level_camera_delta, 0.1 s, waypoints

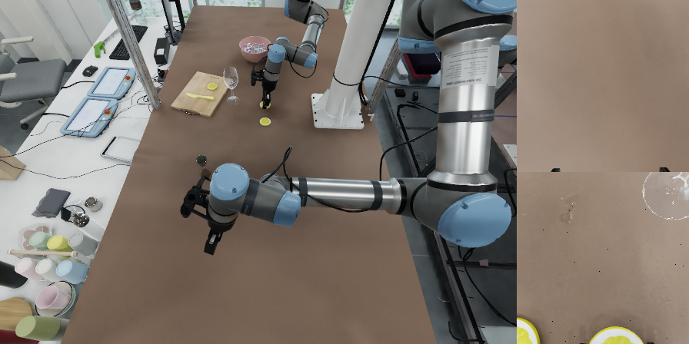R 32 980 1115, -18 98 0, -3 0 100, 56. L -120 753 286, -21 98 0, 29 6 95, 88. Camera 1015, 0 83 56, 100 0 0

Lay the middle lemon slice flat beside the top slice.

R505518492500500500460
